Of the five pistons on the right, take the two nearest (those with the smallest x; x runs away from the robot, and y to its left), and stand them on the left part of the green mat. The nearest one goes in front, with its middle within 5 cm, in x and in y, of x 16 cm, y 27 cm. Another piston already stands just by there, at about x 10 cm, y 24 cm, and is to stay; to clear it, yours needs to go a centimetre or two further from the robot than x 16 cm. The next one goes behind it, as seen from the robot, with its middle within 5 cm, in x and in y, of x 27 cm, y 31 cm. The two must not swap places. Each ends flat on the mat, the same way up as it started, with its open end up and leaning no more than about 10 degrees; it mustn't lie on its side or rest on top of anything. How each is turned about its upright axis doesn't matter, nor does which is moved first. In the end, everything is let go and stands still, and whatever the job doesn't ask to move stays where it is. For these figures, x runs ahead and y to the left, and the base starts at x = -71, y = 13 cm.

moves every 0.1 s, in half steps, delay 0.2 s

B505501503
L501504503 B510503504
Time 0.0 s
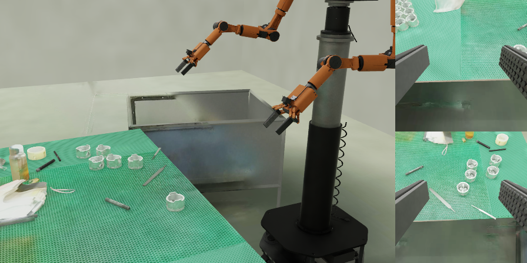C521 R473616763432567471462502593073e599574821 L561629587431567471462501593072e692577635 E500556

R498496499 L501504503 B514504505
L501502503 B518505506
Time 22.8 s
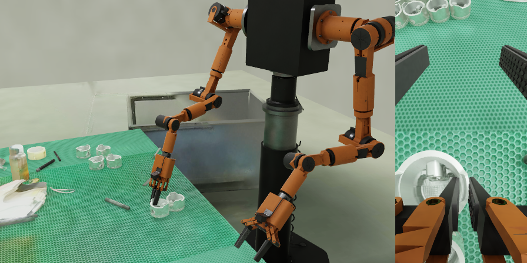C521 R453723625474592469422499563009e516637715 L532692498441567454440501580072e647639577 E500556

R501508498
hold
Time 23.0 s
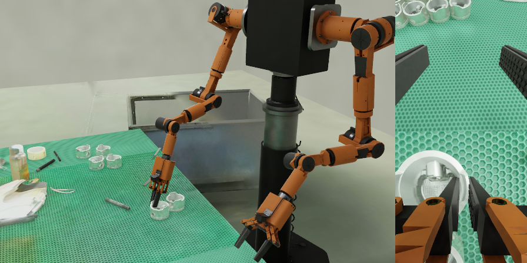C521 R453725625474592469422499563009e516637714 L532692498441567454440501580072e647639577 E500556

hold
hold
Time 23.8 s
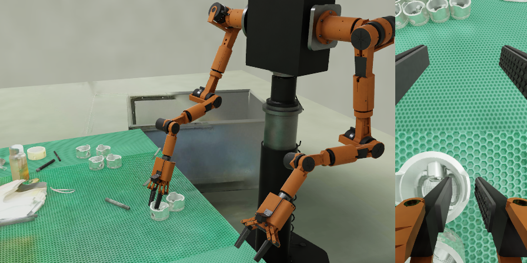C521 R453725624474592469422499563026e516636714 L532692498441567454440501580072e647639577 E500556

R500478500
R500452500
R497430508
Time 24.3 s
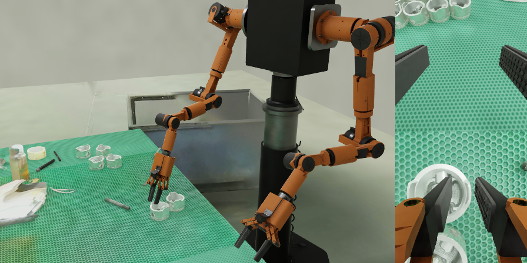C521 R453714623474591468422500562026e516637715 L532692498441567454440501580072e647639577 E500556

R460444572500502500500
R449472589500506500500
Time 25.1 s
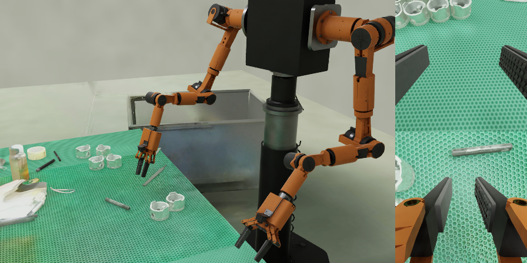C521 R434703657473591470425500566026e509637738 L533692497441567454439501580072e647639578 E500556

R446510600500506500500
R444510598502506501500
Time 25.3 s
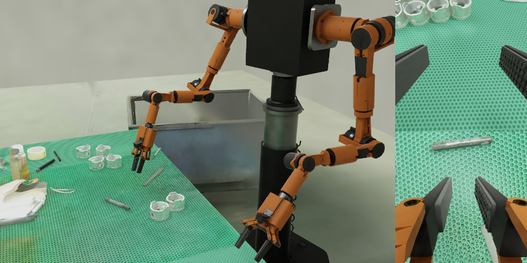C521 R428704668473591470426500567026e507636745 L533692497441567454439501580072e647639578 E500556

R446510597502506501500
R446508597500506500500
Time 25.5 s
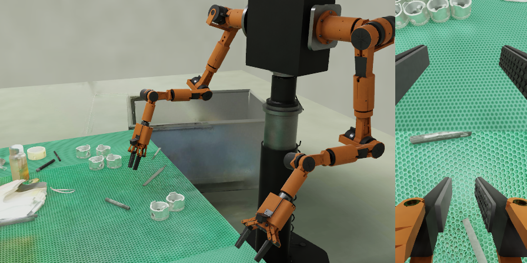C521 R422705678472591471427500569026e506635751 L533692497441567454439501580072e647639578 E500556

R446508597500506500500
R443510600500506500500
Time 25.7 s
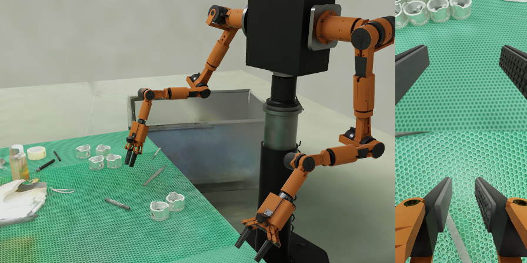C521 R416706688471591471429500570026e504633756 L533692497441567454439501580072e647639578 E500556

R444510598500506500500
R444508598500506500500
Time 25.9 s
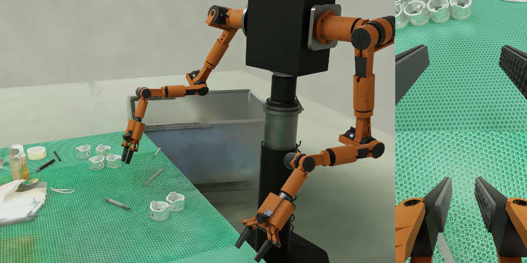C521 R410707699471591472430500572026e502631761 L533692497441567454439501580072e647639578 E500556

R448508597500506500500
R447508598
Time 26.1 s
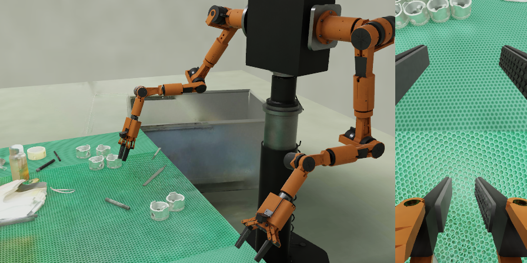C521 R405708709470591472431500573026e499629765 L533692497441567454439501580072e647639578 E500556

R446508597500504500500
R446508597500506500500
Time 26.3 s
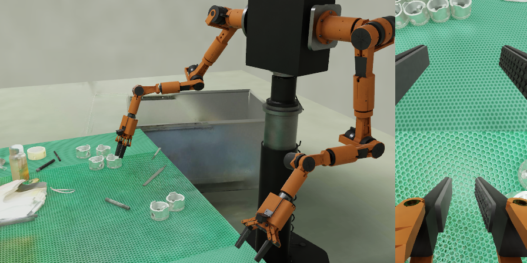C521 R400709720470592473432500574026e497626769 L533692497441567454439501580072e647639577 E500556

R444506593500506500500
R453506585
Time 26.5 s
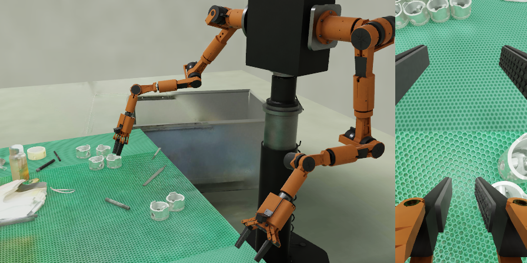C521 R394710731470592474434499575026e493624772 L533692497441567454439501580072e647639577 E500556

R458504571
R469504554
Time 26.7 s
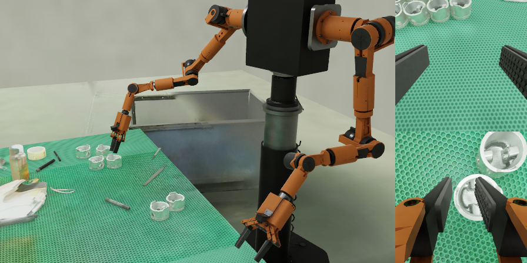C521 R388711740469592474435499576026e489621773 L533692497441567454439501580072e647639577 E500556

R478504539498504499500
R487502517
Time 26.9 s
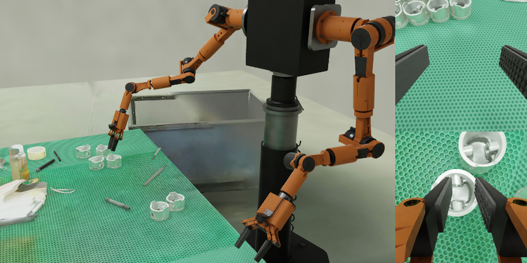C521 R385711746469592474435499576026e486619774 L533692497441567454439501580072e647639577 E500556

R498502503
hold
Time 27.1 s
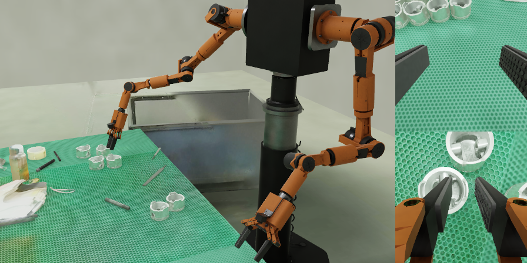C521 R384711749470592474436500577026e484618774 L533692497441567454439501580072e647639577 E500556

hold
hold
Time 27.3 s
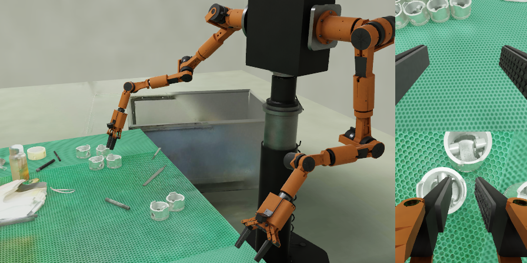C521 R383711748469592474436500577026e484618773 L533692497441567454439501580072e647639577 E500556

hold
R498518499
R498534499
R498542499
R498546499
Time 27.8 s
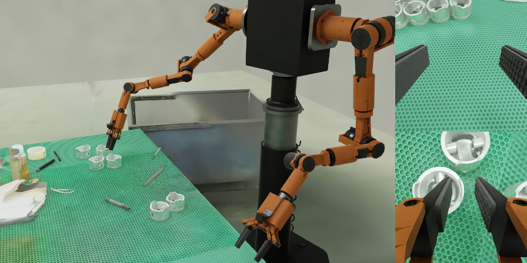C521 R383714749469592474436500577026e483618772 L532692497441567454439501580072e647639577 E500556

R498540499
R500534497
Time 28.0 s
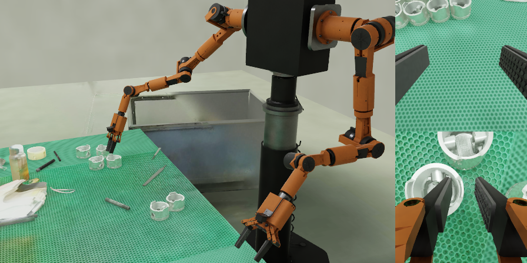C521 R383719749469592474436500577026e482618770 L532692497441567454440501580072e647639577 E500556

R500524497
R498518499
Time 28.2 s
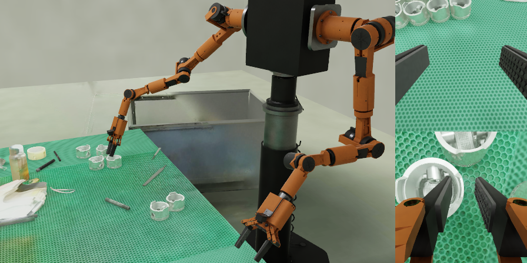C521 R383723749469592474436500577026e480618768 L532692497441567454440501580072e647639577 E500556

R498510499500500500474
R500502497500500500474
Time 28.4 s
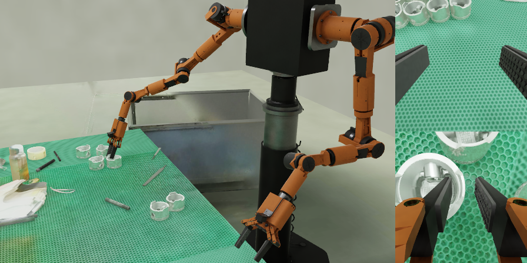C521 R383725749469592474436500577026e480618767 L532692497441567454440501580072e647639577 E500556

R500500500500500500485
R500502500500500500491
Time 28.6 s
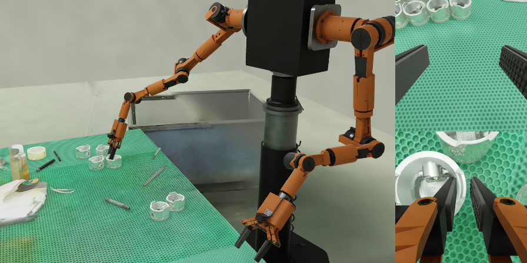C521 R383725749469592474436500577009e479618767 L532692497441567454440501580072e647639577 E500556

R500502500500500500491
R501502498500500500491
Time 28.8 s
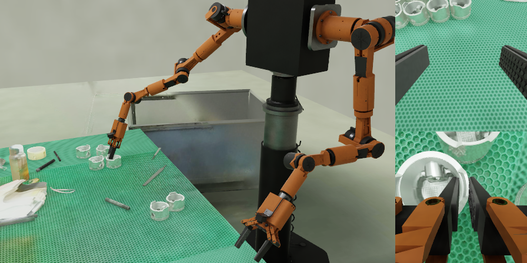C521 R383725749469592474436500577009e479618767 L532692497441567454440501580072e647639577 E500556

R500486500
R500470500
R503456500
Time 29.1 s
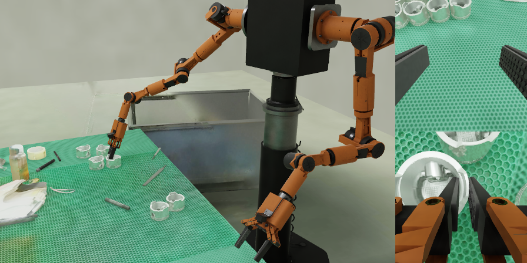C521 R383724748469592474436500577009e480618767 L532692497441567454440501580072e647639577 E500556

R502444501
R506440492
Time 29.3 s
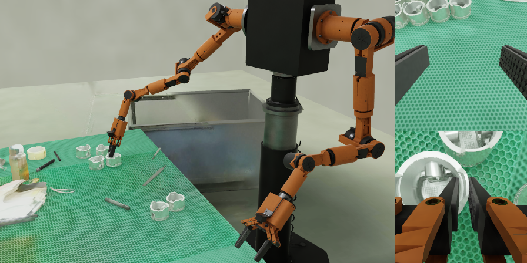C521 R383719748469592474436500577009e482618769 L532692497441567454440501580072e647639577 E500556

R510438480
R515456471
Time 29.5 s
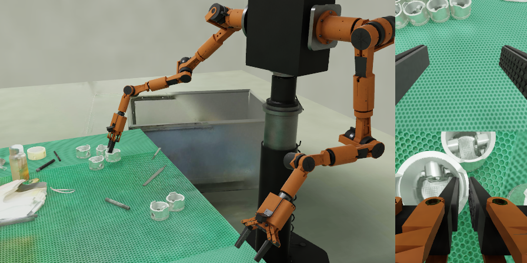C521 R383712747469592474436500577009e484618772 L532692497441567454440501580072e647639577 E500556

R516472467
R510488480
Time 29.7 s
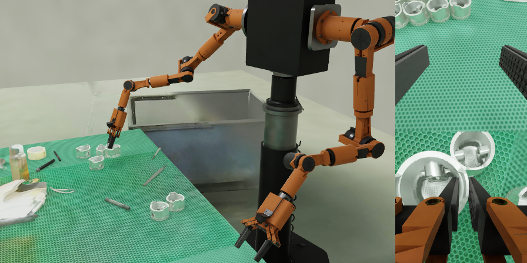C521 R384706744469592474436500577009e486619774 L532692497441567454440501580072e647639577 E500556

R502498494
hold
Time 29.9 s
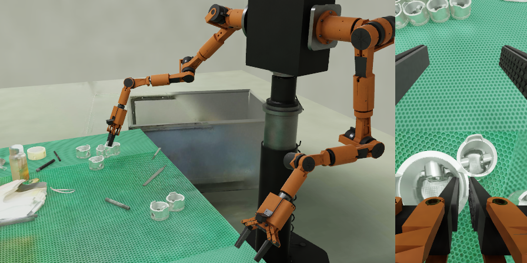C521 R385704741469591474436500577009e487619774 L532692497441567454440501580072e647639577 E500556

hold
hold
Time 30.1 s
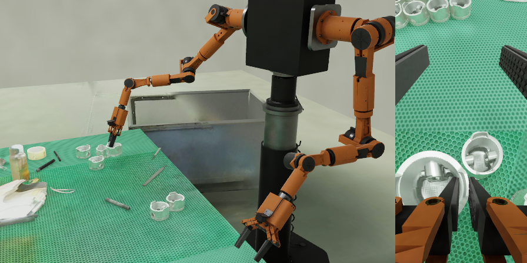C521 R386705741470592474436500577009e487619774 L532692497441567454440501580072e647639577 E500556

R507502478
R516500457
R523500440
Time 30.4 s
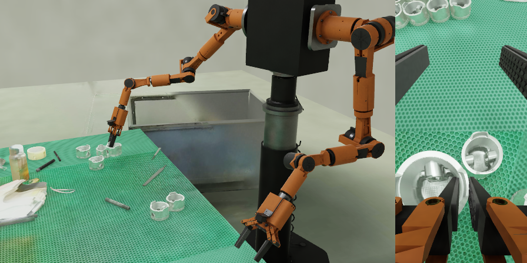C521 R386704740469592475436500577009e488620774 L532692497441567454440501580072e647639577 E500556

R527502432500496500491
R531502418
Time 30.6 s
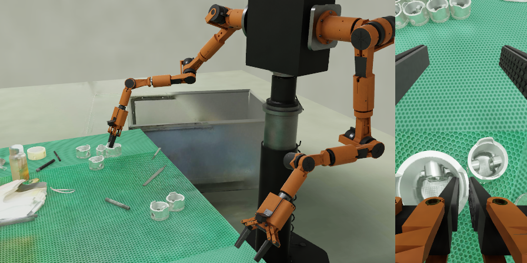C521 R388704734469592475436499577009e489621772 L532692497441567454440501580072e647639577 E500556

R534502410
R536502404500496500491
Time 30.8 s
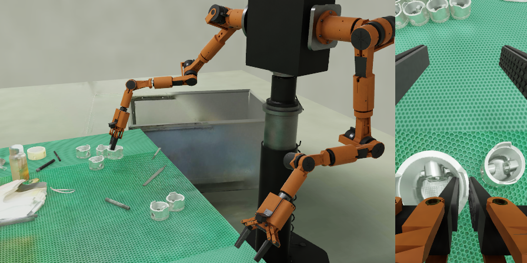C521 R391704726470592475435500576009e491624769 L532692498441567454440501580072e647639577 E500556

R538502398
R536500397500496500491
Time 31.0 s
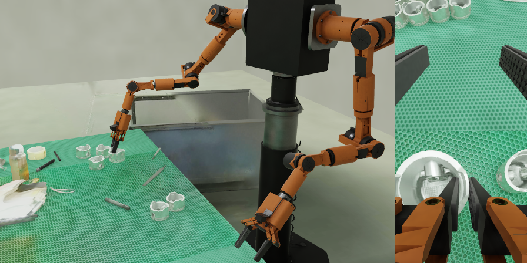C521 R395704716470592474434500576009e492626765 L532692498441567454440501580072e647639577 E500556

R536500397
R536498397500496500491
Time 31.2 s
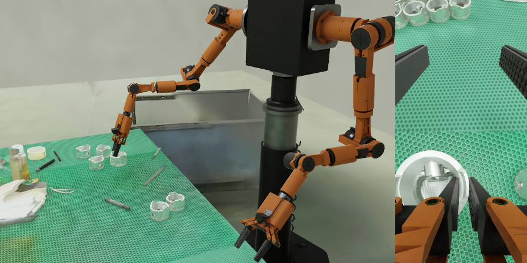C521 R399704705470592474434500575009e494628760 L532692498441567454440501580072e647639577 E500556

R538498395500494500491
R538500395
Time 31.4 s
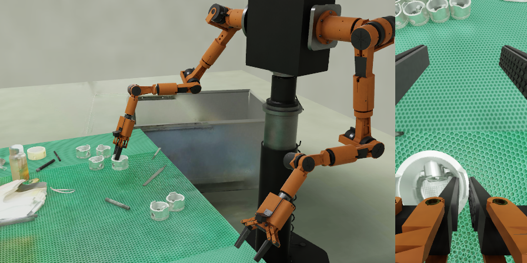C521 R403704694470592474433500574009e494630754 L532692498441567454440501580072e647639577 E500556

R538500395500496500491
R536498397500494500491
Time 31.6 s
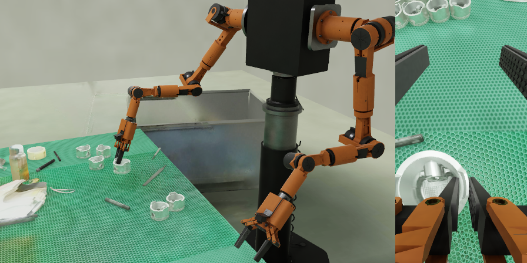C521 R407704682471592473432500573009e495632748 L532692498441567454440501580072e647639577 E500556

R536498397
R536498397499496502491
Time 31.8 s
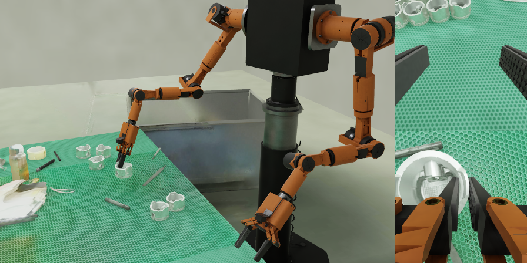C521 R411704672471592473430499572009e496633741 L532692498441567454440501580072e647639577 E500556

R538498395499494502491
R539498394500494500491
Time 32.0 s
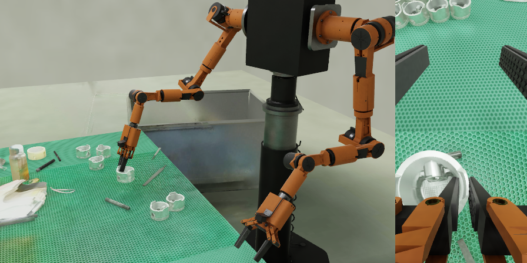C521 R415704661471592472430499571009e497633734 L532692498441567454440501580072e647639577 E500556

R538498395
R538498395500496500491
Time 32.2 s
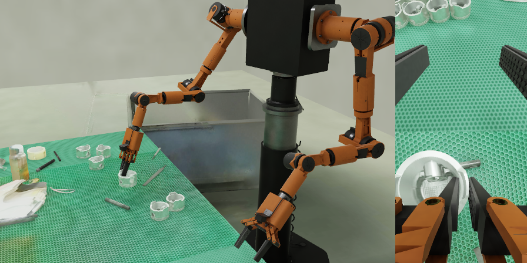C521 R419703650472592472428499570009e498633727 L532692498441567454440501580072e647639577 E500556

R538498395
R536500397500496500491
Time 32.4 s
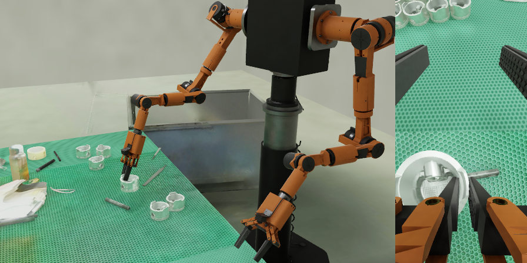C521 R423703639473592472428500569009e498633719 L532692498441567454440501580072e647639577 E500556

R536504397
R535518406
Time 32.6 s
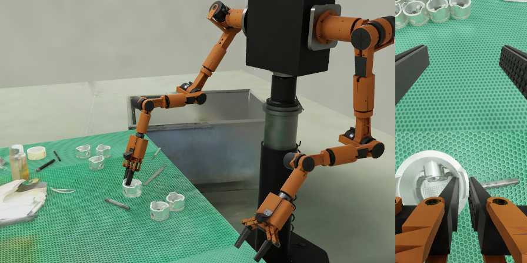C521 R427703627473592471427500568009e499631711 L532692498441567454440501580072e647639577 E500556

R530530415499496502491
R522546439
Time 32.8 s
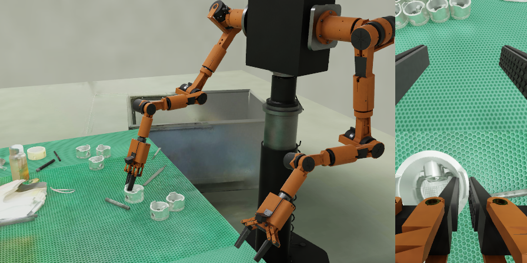C521 R430705617473592471427500568009e499629704 L532692498441567454440501580072e647639577 E500556

R514560463
R508558483
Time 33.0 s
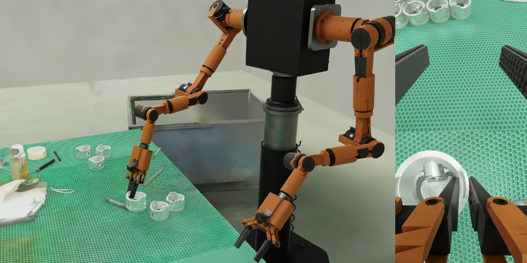C521 R433710610473591470425500567009e499627699 L532692497441567454440501580072e647639577 E500556

R504552495
R500542500
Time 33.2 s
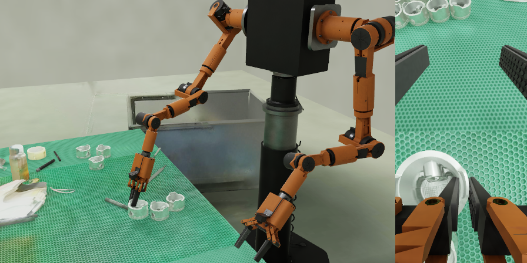C521 R434717609473592470426500567009e499626696 L532692497441567454440501580072e647639577 E500556

R500534500
R500522497
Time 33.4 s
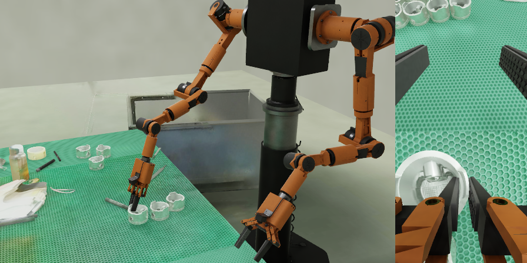C521 R433721609473592471426499567009e499625695 L532692497441567454440501580072e647639577 E500556

R500514497
R500506497
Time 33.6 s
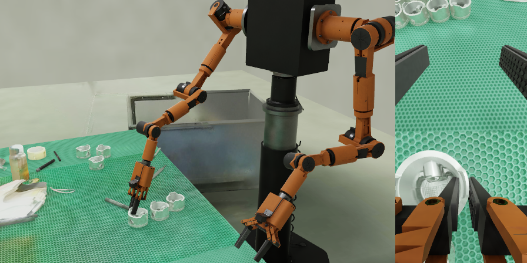C521 R433724609473592471425499567009e498625694 L532692497441567454440501580072e647639577 E500556

hold
hold
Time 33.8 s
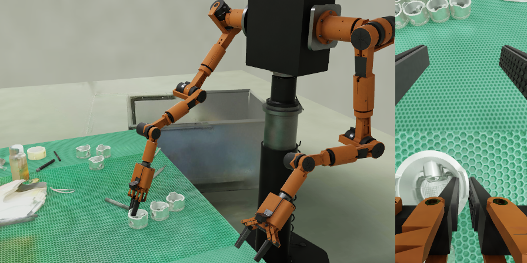C521 R433725609473592471425499567009e498624694 L532692497441567454440501580072e647639577 E500556

hold
R500502500500500500519
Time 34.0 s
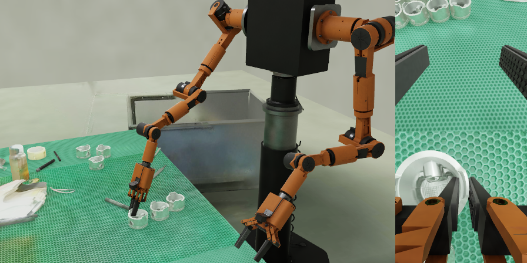C521 R433725609473592471425499567009e498624694 L532692497441567454440501580072e647639577 E500556

R500502500500500500519
R500500500500500500516
hold
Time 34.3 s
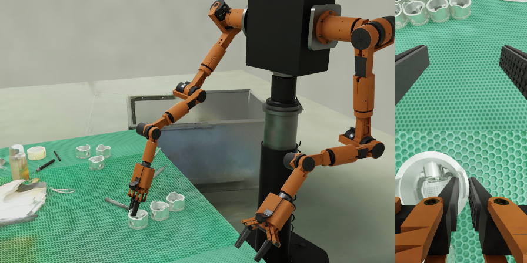C521 R433725608472592470425499567023e498624694 L532692497441567454440501580072e647639577 E500556

R500490500
R500478500
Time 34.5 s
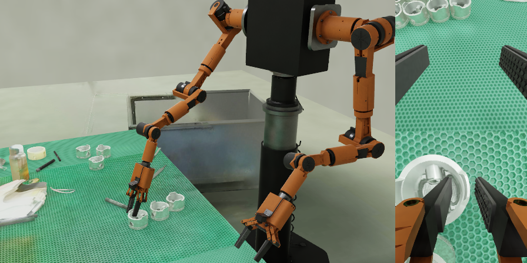C521 R433724608472591470425499567026e498624694 L532692497441567454440501580072e647639577 E500556

R502462501
R502450501
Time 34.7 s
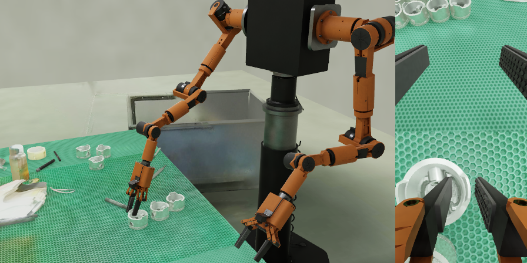C521 R433721607472591469425500567026e498625694 L532692497441567454440501580072e647639577 E500556

R504436505
R505422509
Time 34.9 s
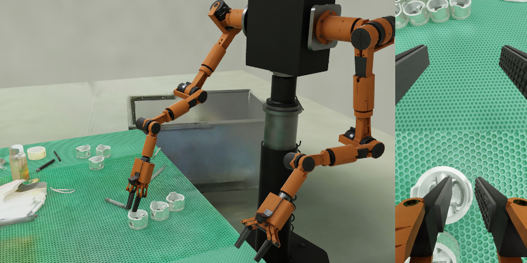C521 R433715606473591469425500567026e499625695 L532692497441567454440501580072e647639577 E500556

R514426518500500500540
R522434524500500500540
